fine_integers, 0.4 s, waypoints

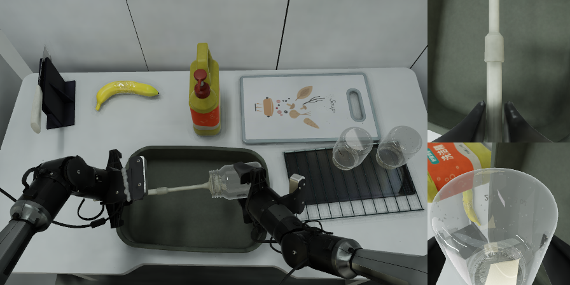R 274 -14 135, 71 49 -51, -55 -7 -83, 76. L 246 211 138, 19 -30 -93, -98 -14 -16, 15. Camera -5 0 869, 46 6 -89, 3 -100 -5
27404,-1396,13498,-17504,12261,-4282,7556,24639,21135,13776,22324,-19960,5368,1479

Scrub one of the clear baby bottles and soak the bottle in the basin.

27333,-1368,13423,-17579,12241,-4317,5466,25017,21086,13789,22297,-19860,5594,0
